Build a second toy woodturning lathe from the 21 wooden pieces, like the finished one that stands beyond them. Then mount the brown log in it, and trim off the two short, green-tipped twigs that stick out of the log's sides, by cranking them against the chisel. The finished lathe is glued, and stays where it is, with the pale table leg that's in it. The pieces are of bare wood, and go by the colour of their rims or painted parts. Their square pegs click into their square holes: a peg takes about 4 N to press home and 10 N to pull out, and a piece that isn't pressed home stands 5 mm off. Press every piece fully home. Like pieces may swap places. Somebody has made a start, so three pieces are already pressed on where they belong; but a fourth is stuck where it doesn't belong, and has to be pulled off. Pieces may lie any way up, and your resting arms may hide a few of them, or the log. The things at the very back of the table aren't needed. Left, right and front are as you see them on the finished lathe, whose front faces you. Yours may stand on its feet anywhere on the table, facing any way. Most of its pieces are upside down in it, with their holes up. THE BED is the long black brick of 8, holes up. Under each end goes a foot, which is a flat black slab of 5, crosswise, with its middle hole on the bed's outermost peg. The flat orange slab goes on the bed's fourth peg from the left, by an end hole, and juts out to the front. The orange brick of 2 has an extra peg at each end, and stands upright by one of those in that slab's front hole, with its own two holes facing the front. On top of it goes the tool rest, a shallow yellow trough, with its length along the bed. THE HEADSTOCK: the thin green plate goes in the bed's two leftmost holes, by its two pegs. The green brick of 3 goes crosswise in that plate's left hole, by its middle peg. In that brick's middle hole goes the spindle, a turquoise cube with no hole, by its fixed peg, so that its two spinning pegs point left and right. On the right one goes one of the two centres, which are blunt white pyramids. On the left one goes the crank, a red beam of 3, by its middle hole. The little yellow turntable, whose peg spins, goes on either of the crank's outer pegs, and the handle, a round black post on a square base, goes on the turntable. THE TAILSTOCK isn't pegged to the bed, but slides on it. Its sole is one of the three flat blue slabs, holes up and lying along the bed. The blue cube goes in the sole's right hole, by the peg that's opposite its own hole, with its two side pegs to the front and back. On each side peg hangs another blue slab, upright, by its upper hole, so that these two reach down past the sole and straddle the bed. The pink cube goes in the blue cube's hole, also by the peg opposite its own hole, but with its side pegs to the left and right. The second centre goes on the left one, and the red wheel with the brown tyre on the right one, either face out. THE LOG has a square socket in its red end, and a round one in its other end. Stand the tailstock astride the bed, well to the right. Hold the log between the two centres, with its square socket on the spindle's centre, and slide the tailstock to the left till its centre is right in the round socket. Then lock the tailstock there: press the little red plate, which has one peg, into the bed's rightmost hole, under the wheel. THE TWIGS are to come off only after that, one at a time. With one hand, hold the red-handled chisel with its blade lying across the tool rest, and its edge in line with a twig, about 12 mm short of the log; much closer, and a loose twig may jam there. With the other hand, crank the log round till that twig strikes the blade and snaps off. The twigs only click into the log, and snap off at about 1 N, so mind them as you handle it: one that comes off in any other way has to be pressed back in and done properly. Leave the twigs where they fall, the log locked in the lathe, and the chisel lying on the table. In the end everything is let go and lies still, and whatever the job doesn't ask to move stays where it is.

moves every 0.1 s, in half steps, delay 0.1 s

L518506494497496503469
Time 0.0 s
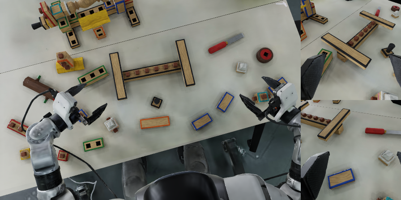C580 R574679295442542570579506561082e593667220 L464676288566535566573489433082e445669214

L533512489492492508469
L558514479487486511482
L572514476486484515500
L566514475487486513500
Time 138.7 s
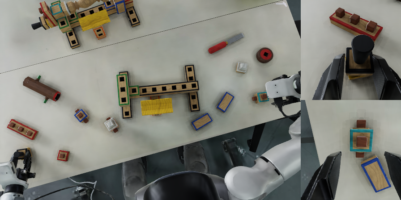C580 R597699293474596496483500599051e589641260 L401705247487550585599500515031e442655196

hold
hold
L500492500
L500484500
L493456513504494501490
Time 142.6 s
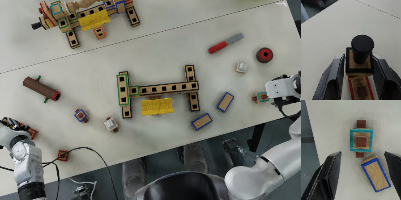C580 R597699293474596496483500599051e589641260 L388696269430550552560500580031e440657206

L499502498498498501490
L501506496496496499490
L500508498
L502510499
L502512499
L504514499
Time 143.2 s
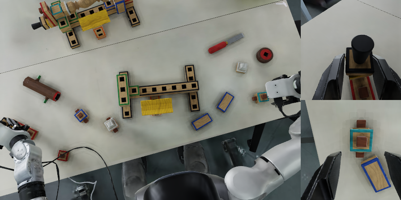C580 R597699293474596496483500599051e589641260 L387697269429550550558501581031e440657206

L504514499
L504510501
L501506502
L502506500
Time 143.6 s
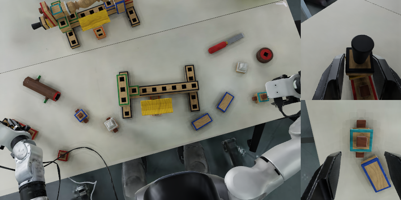C580 R597699293474596496483500599051e589641260 L387698268429550550558501581031e440658206

L502506500
L504506501
L504506501
L502506499
L502506499
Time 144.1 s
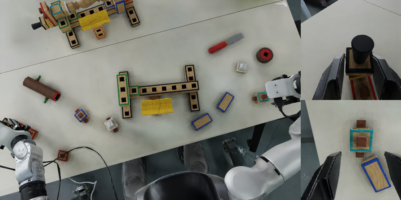C580 R597699293474596496483500599051e589641260 L387698269429550550558501581031e440658206

L502506499
L500504498
hold
hold
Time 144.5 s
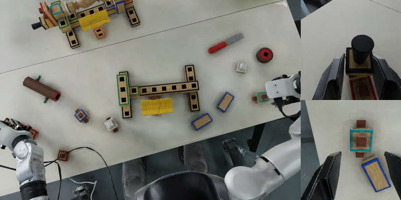C580 R597699293474596496483500599051e589641260 L388699268430551550558501581031e440658206

L498496500
L498496500
hold
L500496502
L500496502
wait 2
L502502500
L502508499
L502512499
L503516497
L503520495497498497490
L505522495
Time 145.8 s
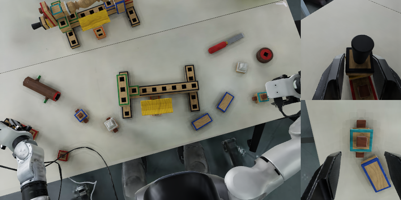C580 R597699293474596496483500599051e589641260 L388699268429550550558501581031e440659206

L508526494
L508528492495500497490
L508526492495500497490
L508526492495500495490
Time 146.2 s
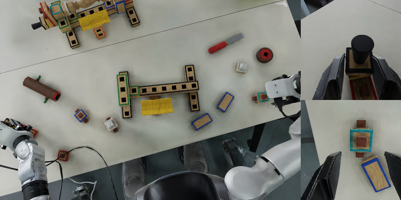C580 R597699293474596496483500599051e589641260 L388700268429549550558500582031e441659207

L508524494495500495490
L508524492495500495490
L508524494495500495490
L508522494495500495490
L508520494493500496490
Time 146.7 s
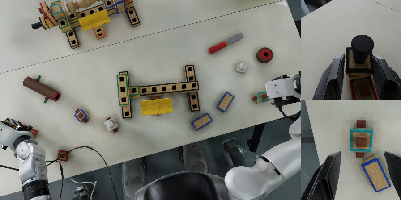C580 R597699293474596496483500599051e589641260 L388701268429550550557500582031e441660207

L508518494495502497490
L505516495
L505508497
L503504497497500497490
L502496499
L500490500500500500490
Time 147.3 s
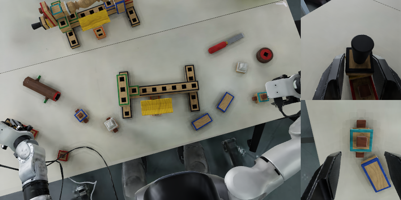C580 R597699293474596496483500599051e589641260 L388701268429550550558501582031e441660207

L500492500
L498492501
L498492501
L498494501
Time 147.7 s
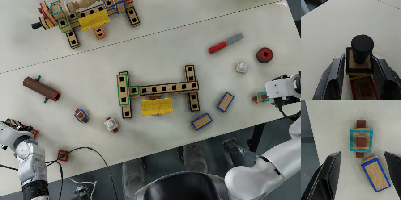C580 R597699293474596496483500599051e589641260 L388701268430551549558501582031e441659206

L498494501
L498492501
L498492501
L500494502
L500494502
L500494502
L498496501
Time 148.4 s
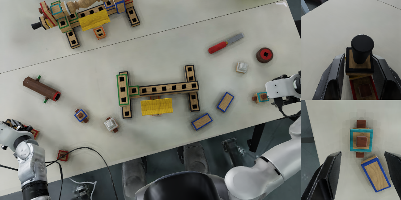C580 R597699293474596496483500599051e589641260 L388700268430551549558501581031e441659206

L498496501
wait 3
L500502500
L500504500
L502504500500500500520
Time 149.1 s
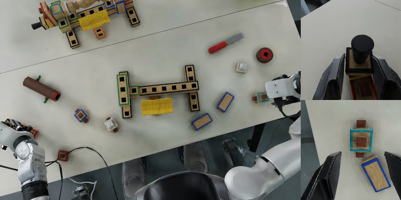C580 R597699293474596496483500599051e589641260 L388700268429550549557501582031e441659206

L504506501499500498520
L504506501499502498516
L504508501
L504508499
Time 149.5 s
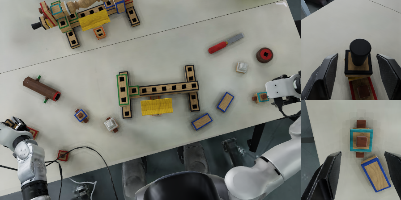C580 R597699293474596496483500599051e589641260 L388700268429550550558501582049e440659206

L502508499
L504506499
L505490497
L507474496
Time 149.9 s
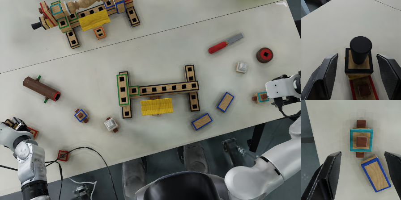C580 R597699293474596496483500599051e589641260 L388700268430551549558501581049e440658206

L518450492500498502500
L529434492501496504500
L553448492501492504500
L570464492505488505500
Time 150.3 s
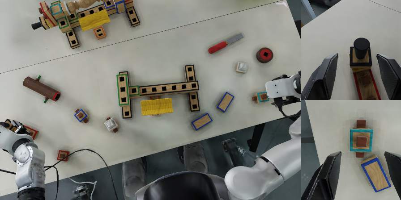C580 R597699293474596496483500599051e589641260 L393693264427551545556506583049e440654202

L565478493505488505500e509522478
L562490488507486504500e513538479
L558500481505484503500
L556502481505484503500
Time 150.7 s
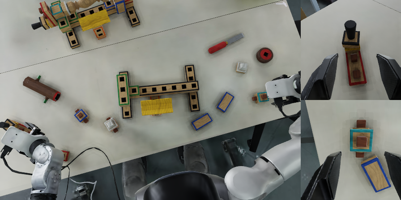C580 R597699293474596496483500599051e589641260 L405692262423550539547504588049e442656198

L545502484505488503500
L527514490503492503500
L512522495504494501500
L505526495
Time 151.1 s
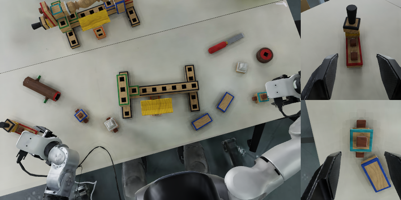C580 R597699293474596496483500599051e589641260 L410694260421549536542502591049e444661197

L501524494502496500500
L500518498502496500500
L500516498
L500516498502496500500
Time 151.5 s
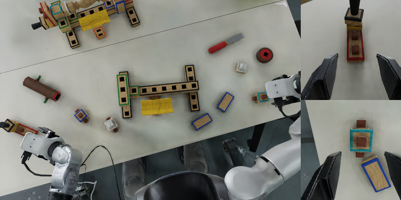C580 R597699293474596496483500599051e589641260 L410698259420550533539501592049e445664198

L503516497
L502514499
L502508499
L502504500
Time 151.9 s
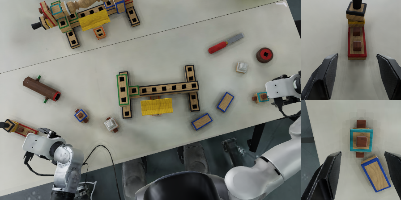C580 R597699293474596496483500599051e589641260 L410701258419550532537501593049e446666198

hold
hold
hold
hold
hold
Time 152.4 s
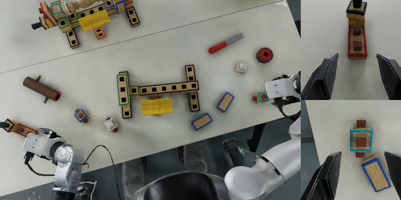C580 R597699293474596496483500599051e589641260 L410701258419549532537501593049e446666198

hold
R496508499 L495508503
R494516499500502500500 L488518505
R493524496 L480524506
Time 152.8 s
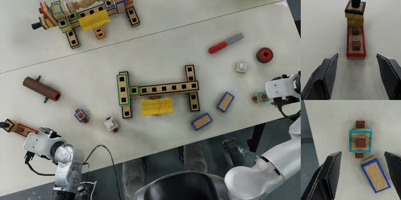C580 R597700293473596496484499599051e589641260 L410702259419549533538500593049e446667198

R492524498500504500500 L480526506
R492524498 L478522505
R493526496 L478518505
R497518497 L485510501
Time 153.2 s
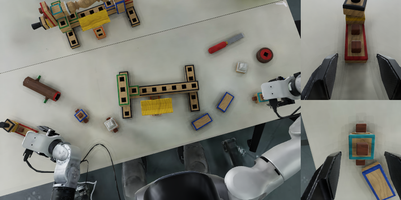C580 R596704293473596498486499599051e589641260 L406706260419549533538500593049e447669200

R494516499 L487510501
R496514501 L487508503
R497518497 L485508505
R497518497 L487510503
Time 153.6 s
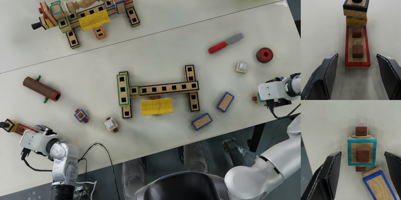C580 R595707292473596497486499599051e589642260 L404707261419549533537500593049e447670202

R496516499 L487510503
R498514500 L489510502
R499512498 L491506502
R500506498498498500460 L496504501498498500460
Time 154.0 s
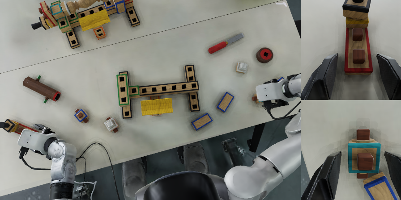C580 R594709292473596497486499599051e588643261 L402708262419549533537500593049e447670203

R500502502500498500460 L498502500498500500460
R499500504500500500464 L499502498500500500465
R497498503500500500470 L499502498500500500469
R497498503502500500470 L499502498500500500469
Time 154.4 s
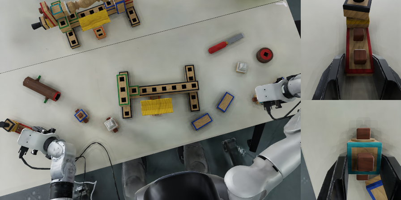C580 R595709292474596496485500599031e588644261 L402708262419549533537500593031e447670203

R496500501500500500470 L499502498498500500469
hold
R503500497
hold
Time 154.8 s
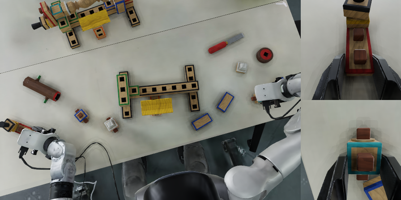C580 R594709292473596496485500599031e588644261 L402708262419549533537500593031e447670203

hold
hold
hold
hold
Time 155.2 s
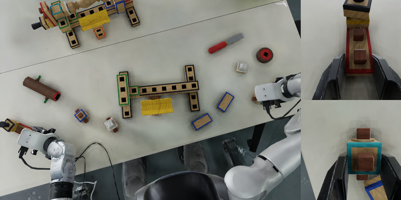C580 R594709292473596496485500599031e588643261 L402708262419549533538500593031e447670203

R500492500 L500492500
R500484500 L500484502
R484460500499498504490 L514458510504504499490
R465440500498496508490 L524434518509510496490
R443448499495494513490 L544432531514518493490
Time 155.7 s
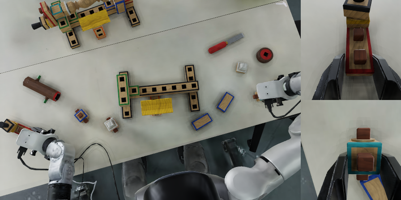C580 R593703294472596499485497599031e589639260 L403705261420550533539501592031e446668202

R431472498492490517490 L556446540515522489490
R423482502494490517490 L562458542515522487490
R419478511500490518490e500494498 L561460537517522490490
R412480516501488521490e497498503 L563464536517522490490
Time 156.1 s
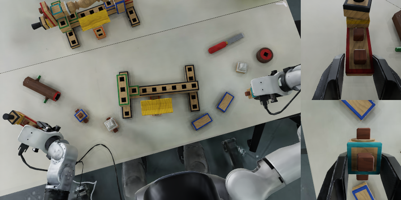C580 R582697294464593496482497598031e589633258 L412698267428553545549493587031e444664200

R411480518501488521490 L561464535517522490490
R407480521503488523490 L561462535519522490490
R402480522502490525490 L562466531519522490490
R404480522502490525490 L562466531519522490490
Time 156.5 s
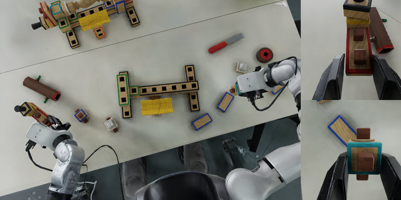C580 R567695296453588492475496597031e588633260 L424692272439553560560482578031e444663199

R404480524504490526490 L562466531519520488490
R402480522504490526490 L565466530521520489490
R402480522504490526490 L565464530521520489490e510520500
R405480520502490525490 L565464528523520489490
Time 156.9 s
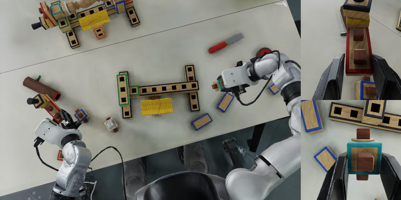C580 R552693300444582490471492595031e584634265 L434688277451551571567470568031e444664199

R403480520504492526490 L565462528523522491490
R406480523504494526490 L563460528522520493490
R407478521504492526490 L566462526523520491490
R405478520504492528490 L566464524523520491490
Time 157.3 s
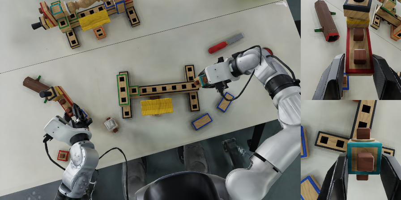C580 R538692302436575486467489594031e578636269 L445683281462545581572460556031e446667200

R407474521504492528490 L565464522523520491490
R405472518504492528490 L565460522525518490490
R405470518504492528490 L567460520525518490490
R408472515504492526490 L565460520527518490490
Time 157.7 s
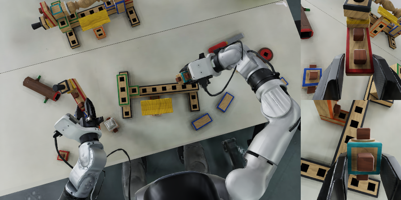C580 R523691304428567483463484592031e571640274 L455679285474537589575449543031e448671202

R408468515504494526490 L565460520527516490490
R408466513504494526490 L568460518527516490490
R409466511502494525490 L568460516525516490490
R411462510502494525490 L568464516525516492490
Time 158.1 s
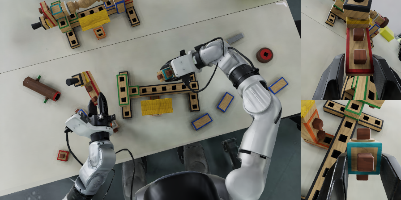C580 R508689306422559480461479590031e563645277 L466674288484526595575441529031e451676205

R416458509502496525490 L568466516527516492490
R424458507503496523490 L562468515525514492490
R441464506502496519490 L547476511518510494490
R454464501501498515490 L541484510515508495490
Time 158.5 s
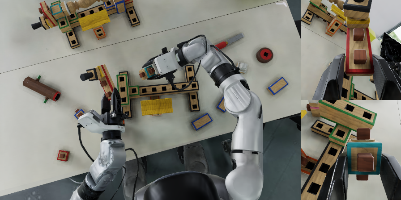C580 R496686306418552477459475588031e555648278 L475670291492515599574435516031e456681208

R466462496502500511490 L535492510512506495490
R469462491500500508490 L533492510511504496490
R470470487501498506490 L527490508509504496490
R472476487501496506490 L525490508509504496490
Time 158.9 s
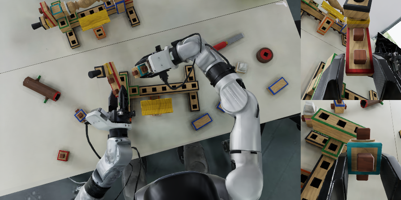C580 R492682306416550478461473588031e553647278 L479670293494512599574434513031e459683210

R476476490501496506490 L523490508509504496490
R475474492501496506490 L523490506509504496490
R474472490501496506490 L523490506509504496490
R474472490501498506490 L521488505509504496490
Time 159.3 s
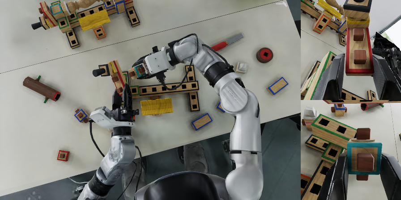C580 R490681305416550477461474588031e552645278 L482672294495510599574433511031e461684211

R478476491501498506490 L516486502507502496490
R485482494501498506490 L513484499507502498490
R488484497503498505490 L511484498507502498490
R488482497503498505490 L513484499507504498490
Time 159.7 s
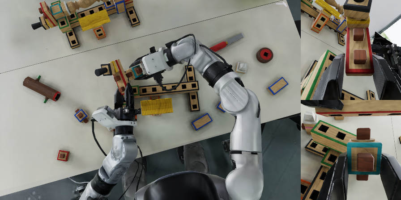C580 R489680304416549478461474588031e552644278 L483672294495510599574433510031e462685212

R489484495503496505490 L511484498507504496490
R489482495501496504490 L508486500505502497490
R490484498 L504490499
R492488500 L504496499
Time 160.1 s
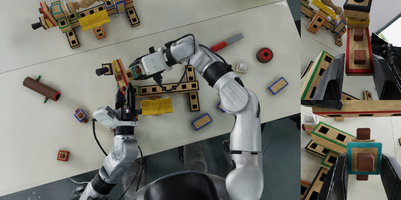C580 R488679304416548477460473588031e552644278 L484670295496507600573432508031e462685212

R494494501
R498496500
hold
hold
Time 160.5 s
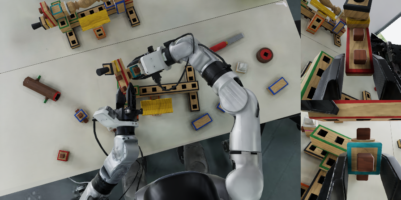C580 R487678304415548477460472587031e552644278 L484670294496507600573432507031e462685212

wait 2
R498498500
R496498499500502502490
R496496499
R497496497499502504490
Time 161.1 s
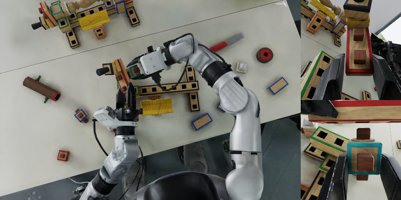C580 R487678304415547477461472588031e552644278 L484670294496507600573432508031e462685212

R497496497
R497496497
R497498497
R497496497
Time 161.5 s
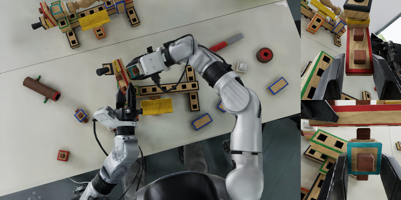C580 R486677303414546477462472588031e552643278 L484670294496507600573432508031e462685212

R497496497
R497496497
R497498497
R497498497
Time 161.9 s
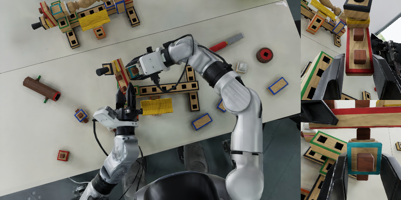C580 R486676303414546478462473589031e553643278 L484670294496507600573432508031e462685212

hold
hold
hold
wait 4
R500500500502498500490
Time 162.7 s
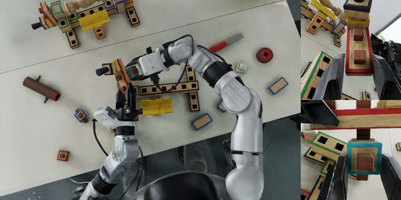C580 R485676302414545477462472588031e553642278 L484670294496507600573432508031e462685212

R501504502
R503504503
R503504503
R503504503
